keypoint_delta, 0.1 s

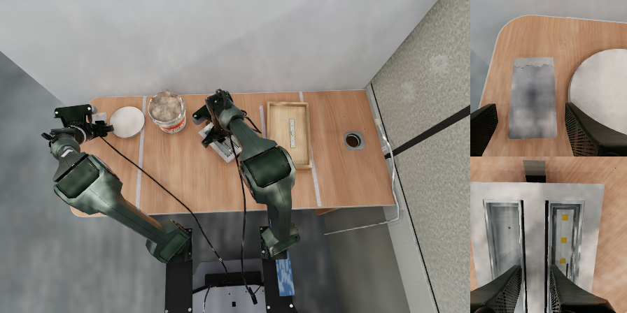R -33 807 350, 0 100 -2, 73 1 68, 25. L -491 818 395, -11 80 59, 99 2 16, 63. Camera 850, 1 94 33, 100 -1 0

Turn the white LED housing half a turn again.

R498497498530502518474500496 L510470482506500499497502496
